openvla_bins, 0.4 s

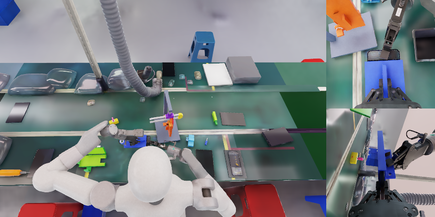R -96 223 1152, -93 -31 17, -4 -40 -92, 7. L -163 211 1136, 54 35 76, 1 91 -42, 8. Camera 1244, 2 -55 -84

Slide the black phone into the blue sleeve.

128 128 128 128 128 127 95 128 129 128 128 128 128 0
